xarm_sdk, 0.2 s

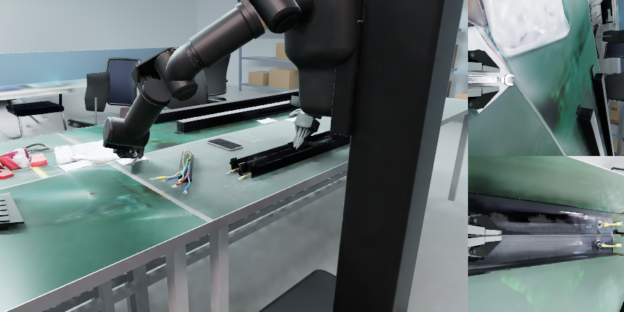R 192 -170 35, 1 50 -87, 100 -2 0, 2. L 575 315 22, 64 -55 -54, -65 -76 1, 19. Camera -633 963 457, 69 -66 -32, -69 -72 0
right.set_servo_cartesian([191.6, -170.0, 35.2, -179.9, -30.0, 88.7])
right.set_gripper_position(17)
left.set_servo_cartesian([575.4, 314.8, 21.7, 179.3, -57.5, -39.7])
left.set_gripper_position(155)

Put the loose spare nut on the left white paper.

right.set_servo_cartesian([191.6, -170.0, 35.2, -179.9, -29.9, 88.7])
right.set_gripper_position(0)
left.set_servo_cartesian([577.1, 315.3, 34.6, 179.9, -57.6, -40.4])
left.set_gripper_position(158)
